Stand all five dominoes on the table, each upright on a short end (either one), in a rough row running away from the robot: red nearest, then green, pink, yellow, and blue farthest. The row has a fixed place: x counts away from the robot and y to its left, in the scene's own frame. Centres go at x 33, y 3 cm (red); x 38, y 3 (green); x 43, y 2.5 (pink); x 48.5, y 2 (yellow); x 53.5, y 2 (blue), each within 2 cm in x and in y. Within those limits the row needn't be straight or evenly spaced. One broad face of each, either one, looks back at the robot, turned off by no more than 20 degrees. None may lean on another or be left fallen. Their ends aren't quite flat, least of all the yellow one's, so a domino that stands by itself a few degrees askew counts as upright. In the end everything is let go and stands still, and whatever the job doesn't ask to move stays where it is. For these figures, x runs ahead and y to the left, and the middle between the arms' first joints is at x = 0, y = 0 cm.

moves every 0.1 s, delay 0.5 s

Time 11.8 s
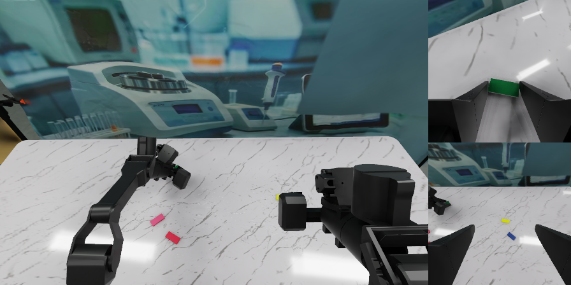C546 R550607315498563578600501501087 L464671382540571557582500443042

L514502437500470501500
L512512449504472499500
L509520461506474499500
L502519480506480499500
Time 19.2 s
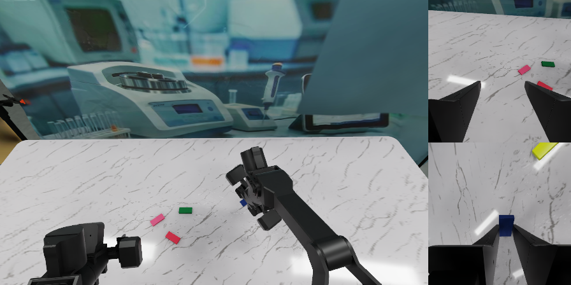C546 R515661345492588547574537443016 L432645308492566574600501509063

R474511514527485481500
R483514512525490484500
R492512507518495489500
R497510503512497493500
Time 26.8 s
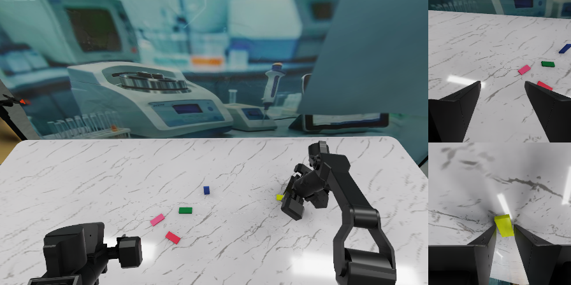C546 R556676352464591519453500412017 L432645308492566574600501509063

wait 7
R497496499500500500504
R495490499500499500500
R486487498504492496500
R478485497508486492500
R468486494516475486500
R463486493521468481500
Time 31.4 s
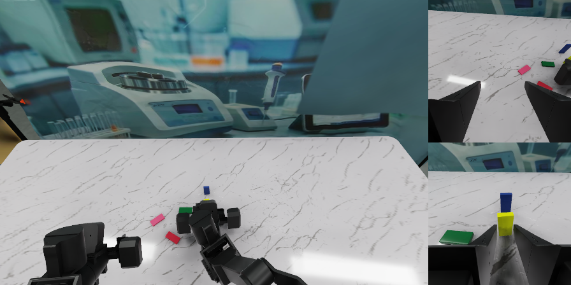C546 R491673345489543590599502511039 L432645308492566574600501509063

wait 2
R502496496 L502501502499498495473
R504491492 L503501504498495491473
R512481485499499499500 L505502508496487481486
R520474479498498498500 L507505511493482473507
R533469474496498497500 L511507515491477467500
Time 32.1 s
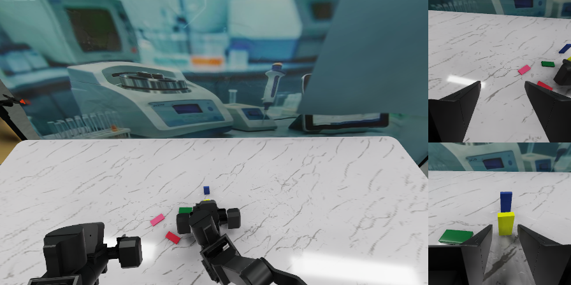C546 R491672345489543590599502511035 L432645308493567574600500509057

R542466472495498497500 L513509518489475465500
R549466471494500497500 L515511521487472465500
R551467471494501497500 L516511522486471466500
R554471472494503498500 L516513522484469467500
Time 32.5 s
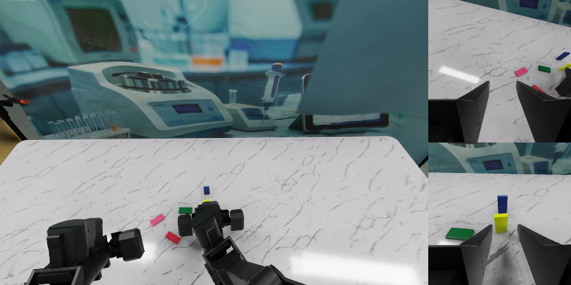C546 R497664338488545589599501513035 L434647312499573568592474529037

R556474472494504498500 L515513522483467468500
R557475473494507499500 L515514522481466470500
R558478473494508499500 L515515521480466471500
R559484473494510500500 L513515519479465474500
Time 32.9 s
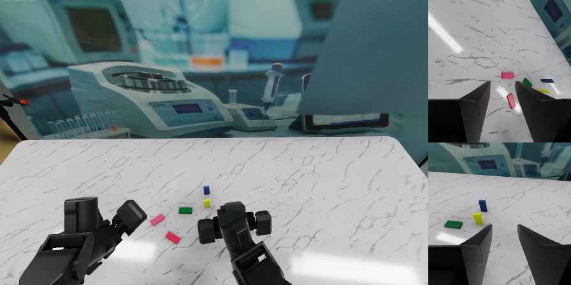C546 R514652329490551585599499513035 L439651318509581558560449562035

R561489474494512501500 L512517516478464475500
R550504479495510501500 L509515512479465479500
R538514484495507502500 L507514508481467481500
R519519491496502501500 L503510504486476487500
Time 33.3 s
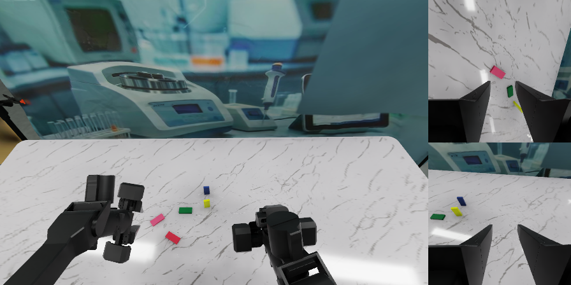C546 R540641316499560580600498503035 L446659327522589541494459591035

R508515496 L501507502490484492500
R501509499 L500502501496494497500
R500503500
hold
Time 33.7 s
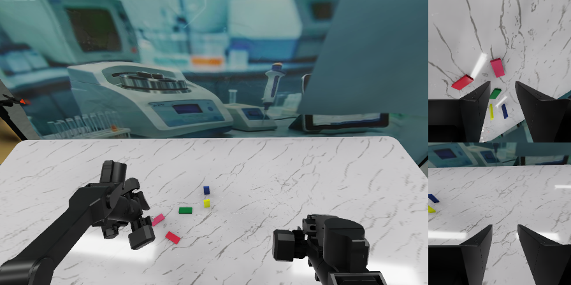C546 R557642309507565575600499491035 L450665331529591529448489585035

hold
hold
L501507501
L501515502
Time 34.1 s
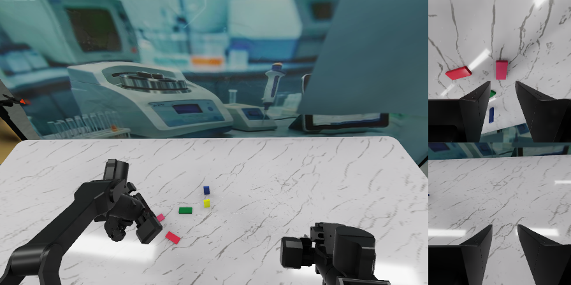C546 R559646308507567574600500491035 L450666331532591526437500577035

L502519502
L502518502
L501513501
L501509500
L500505500500500499478
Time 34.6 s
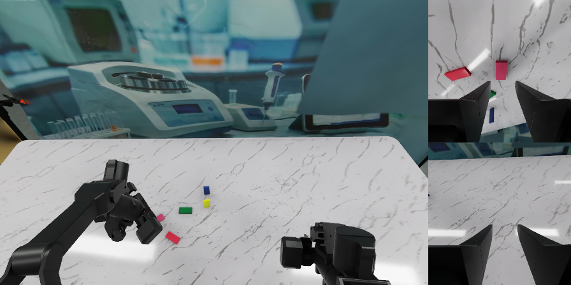C546 R559646308507566574600500491035 L450669331532591526437500578035

L500504500500500499478
L500502500500500500489
hold
hold
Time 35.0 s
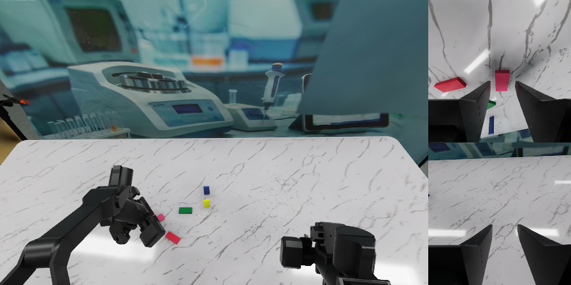C546 R559646308507566574600500491035 L451675332532591526437500578030

hold
hold
hold
L501497500499500500494
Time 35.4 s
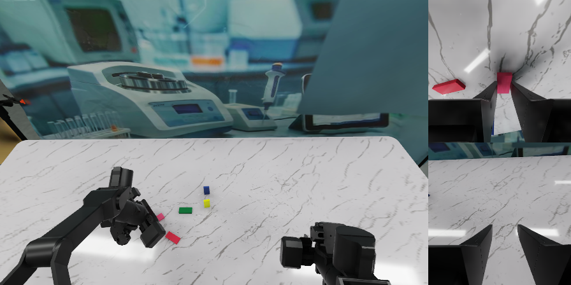C546 R559646308507566574600500491035 L451675332533591526437500578016

L502493500500500500494
L507489499503505502494
L510487498506510505504
L516486498512520511500
L518487497517527516500
L522488496522534521500
L523489496524537524500
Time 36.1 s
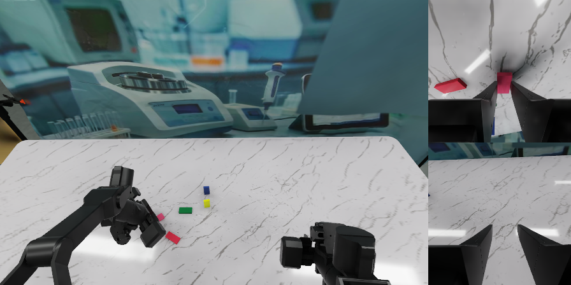C546 R559646308507566574600500491035 L453673332532591526440498580016

L525489496525538526500
L526490496525538526500
L527492497525537527500
L527493497524535528500
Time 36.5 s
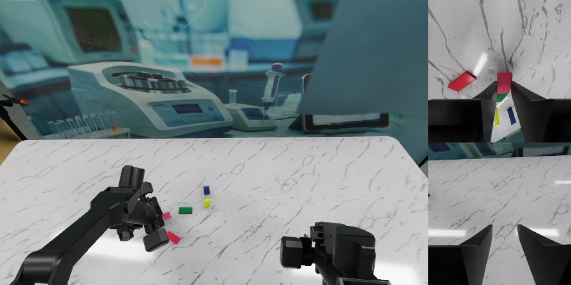C546 R559646308507566574600500491035 L459668331525590535472472592016

L526495497524532529500
L527496498524530528500
L527498498524527528500
L526500499524525528500
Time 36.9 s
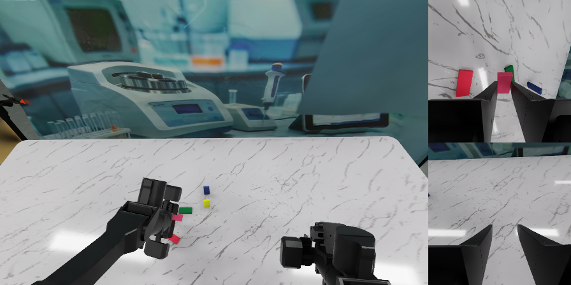C546 R559646308507566574600500491035 L470664329518581555542443570016

L522503501523521529500
L519506502522519529500
L512507503520514526500
L508507504517510523500
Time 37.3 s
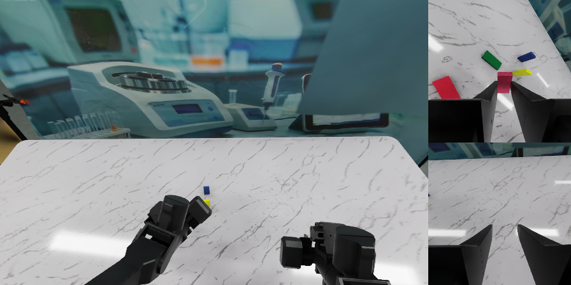C546 R559646308507566574600500491035 L480663329516569571581450530016

L504506503512505516500
L502504502508503511500
L500502500503501505500
hold
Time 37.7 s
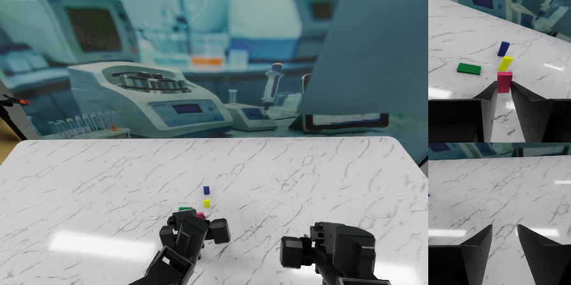C546 R559646308507566574600500491035 L489665330514549586599486491016

hold
hold
L500498501
hold
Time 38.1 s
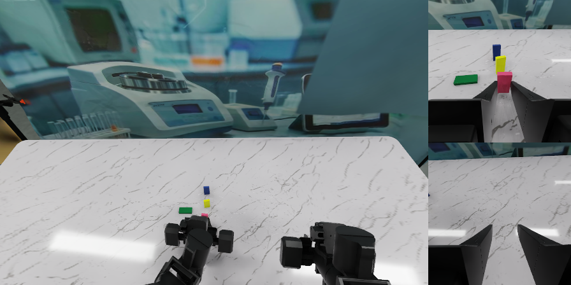C546 R559646308507566574600500491035 L489667331512542590599501487016

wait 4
L500503500501501500500
L499507499
L498509499
L499508499501500501500
L499506499
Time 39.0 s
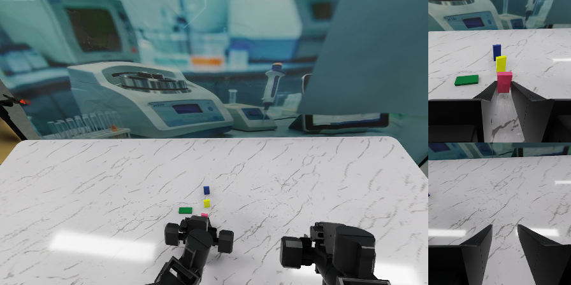C546 R559646308507566574600500491035 L489667331512542590599500487016

L499505499
L500503499499500500521
L499502500499500500521
L500502500500500500514
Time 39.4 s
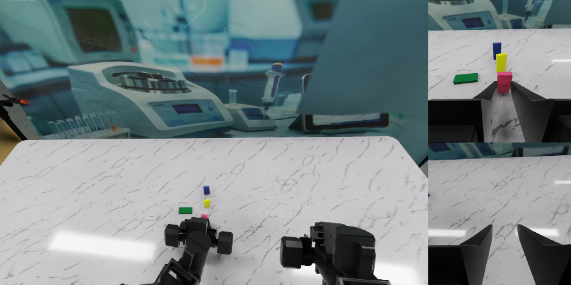C546 R559646308507566574600500491035 L489669330512541590599500486016

hold
hold
hold
hold
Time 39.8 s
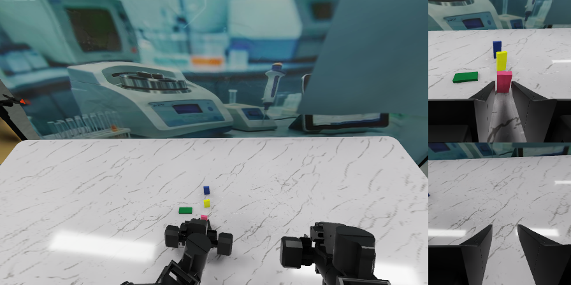C546 R559646308507566574600500491035 L489670330512541590599501486038

hold
hold
hold
hold
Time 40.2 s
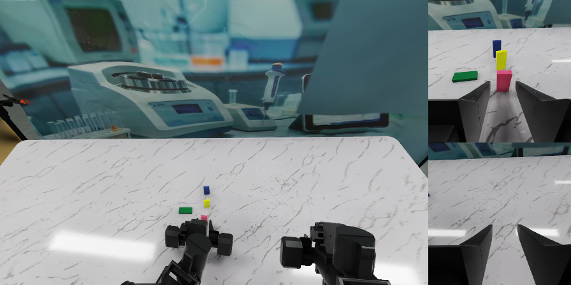C546 R559646308507566574600500491035 L489670330512541591599501486036

hold
L498496498
L498492495
L497488494495500497500
L495486493491499493500
L491483497484494486500
L489483500477491480500
L485484507471485476500
L483488511468481474500
L483491515467476473500
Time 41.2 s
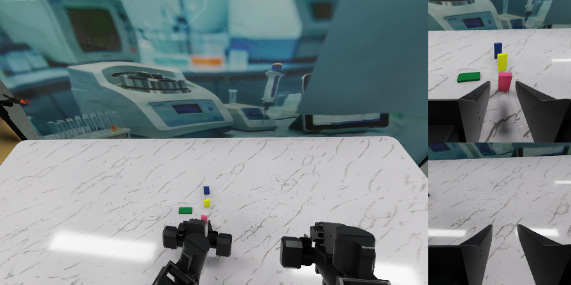C546 R559646308507566574600500491035 L487665328514547587599493488036

L483495516466473474500
L484499516466470475500
L485501517466468475500
L487505515465467476500
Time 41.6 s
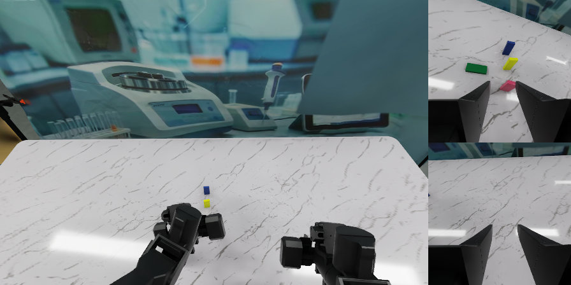C546 R559646308507566574600500491035 L480660331515574566591463520036

L489508514465466477500
L493509509467468481500
L497509505468470483500
L499507502477478488500
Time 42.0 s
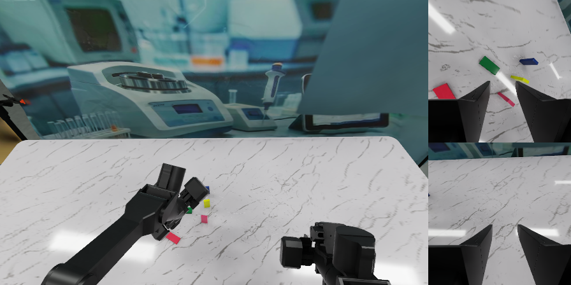C546 R559646308507566574600500491035 L474661338522591534555459573036

L500505500484486493500
L500503500493494497500
hold
hold
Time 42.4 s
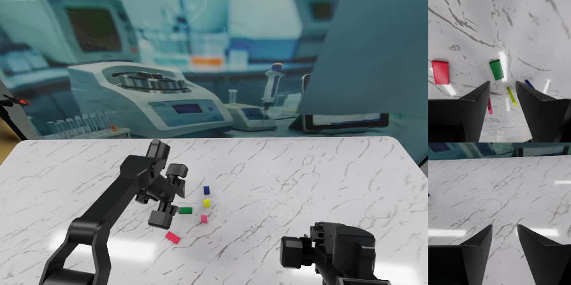C546 R559646308507566574600500491035 L471665341536593508513487598036

hold
hold
hold
hold
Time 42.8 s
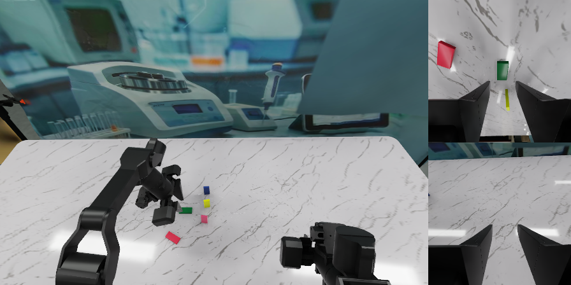C546 R559646308507566574600500491035 L471667340541591500500500600036

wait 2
L502507500
L502514501
L504518500
L503517500
L502514500
L501511500
L500506500500500500477
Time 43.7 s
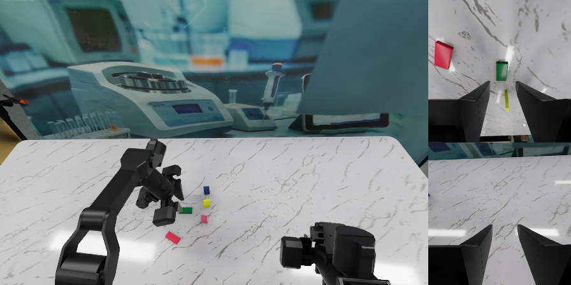C546 R559646308507566574600500491035 L472670340541591500500500600036

L499503500500500500477
L500501500500500500489
hold
hold
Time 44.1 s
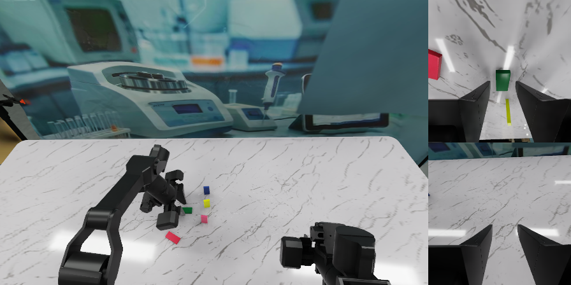C546 R559646308507566574600500491035 L472675340541591500500500600036

hold
L500501499499500500507
hold
hold
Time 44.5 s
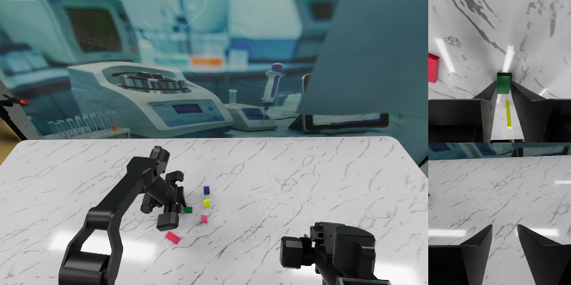C546 R559646308507566574600500491035 L472675340541591500500500600016

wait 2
L500496500500500500504
L501492500
L501486499504504502500
L501481498508508503500
L503475494517516508500
L504473490524523511500
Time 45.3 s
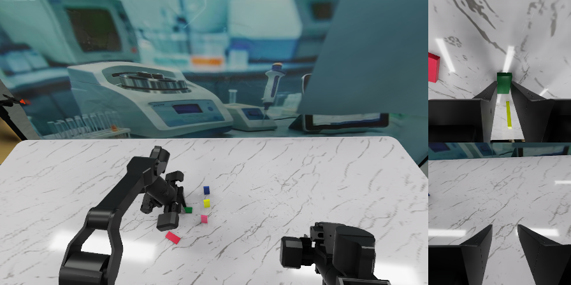C546 R559646308507566574600500491035 L472675340541591500500500600016

L507473485529528515500
L509473482532531518500
L511478477533532520500
L513481474533532521500
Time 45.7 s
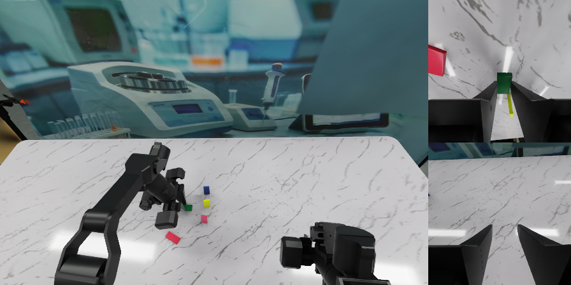C546 R559646308507566574600500491035 L473666339536593508516485598016

L515491471532531521500
L516498471532530521500
L515510475531527522500
L514518479531523522500
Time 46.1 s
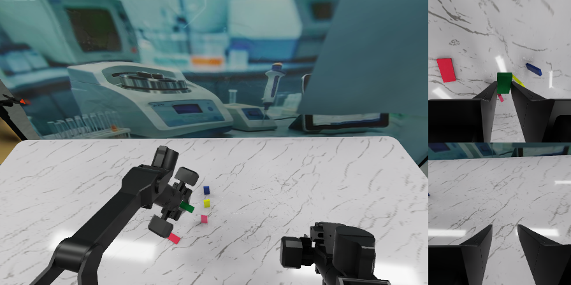C546 R559646308507566574600500491035 L477657333524591533556459572016

L510523488530518521500
L506524494529514520500
L502519500525510518500
L501516501522507517500
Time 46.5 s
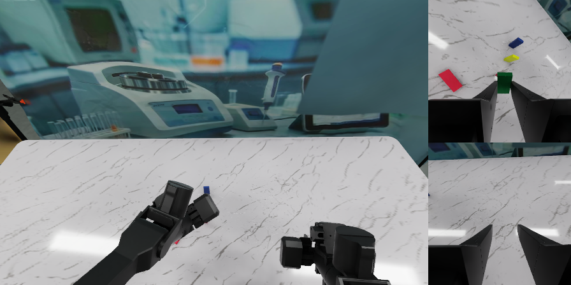C546 R559646308507566574600500491035 L483655322521577561589459521016

L500509502516503512500
L499506501510501508500
L500501502505500503500
hold
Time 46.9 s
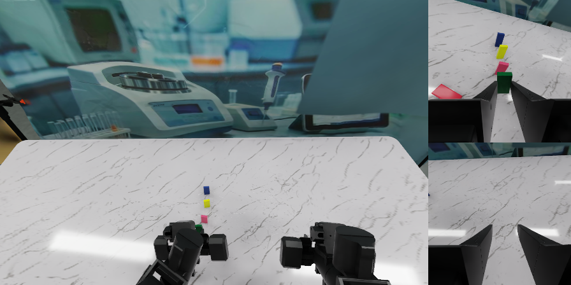C546 R559646308507566574600500491035 L487664319519553583598485488016

hold
hold
hold
hold
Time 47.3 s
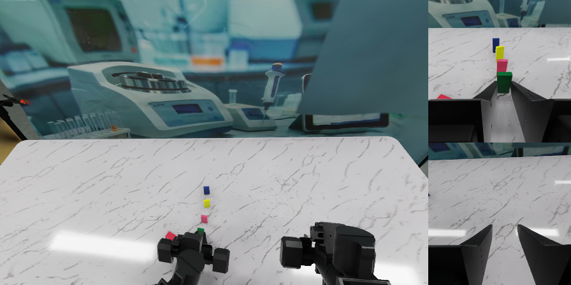C546 R559646308507566574600500491035 L487666319516541590599499483016

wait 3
L500504500
L501506500501500501500
L500508500
L500506500
L500505499
L500503500
L500502500501500500521
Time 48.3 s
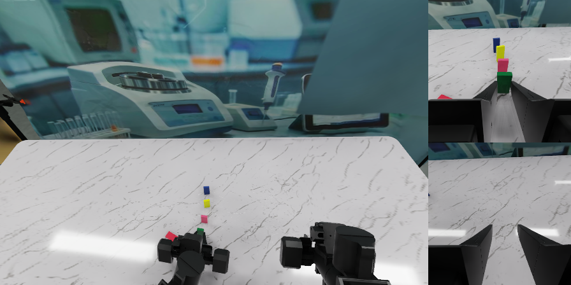C546 R559646308507566574600500491035 L486668319515541590599500484016

L500501500500499500521
L500502499500500501513
hold
hold
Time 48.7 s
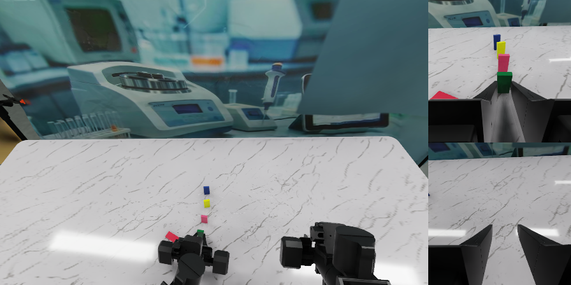C546 R559646308507566574600500491035 L487669319515540590599500484019

hold
hold
hold
hold
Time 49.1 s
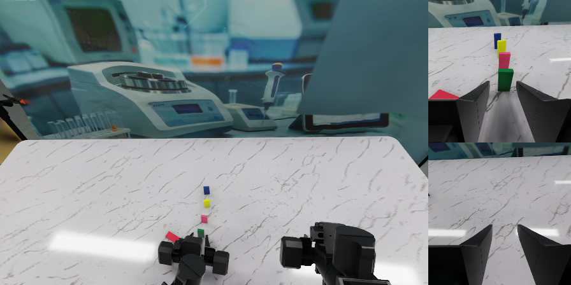C546 R559646308507566574600500491035 L486670319514540591599500484035

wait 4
L499497498
L499494495
L496490493496500500500
L495487492492501499500
L491485492483499497500
L488485493475497495500
L482486496468493492500
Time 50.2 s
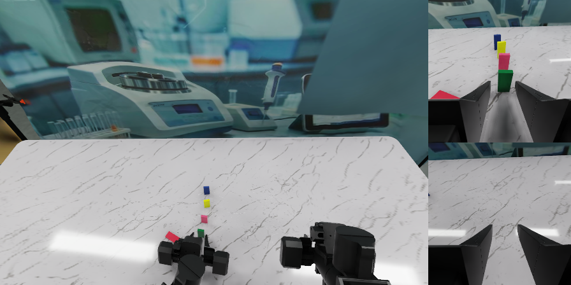C546 R559646308507566574600500491035 L486669319514540591599501484035

L479488498464489491500
L477490502462484489500
L476493505461480488500
L477499507461476486500
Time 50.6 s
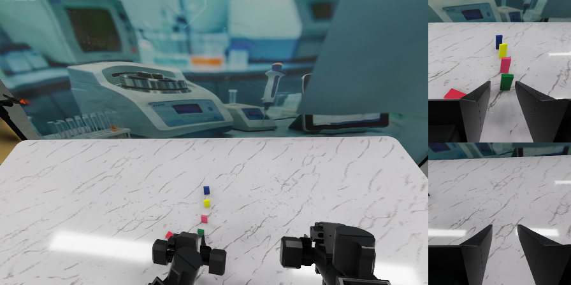C546 R559646308507566574600500491035 L482664316514558580599495487035

L478500508461474485500
L480505507462472485500
L484507506463472486500
L491509504466475488500
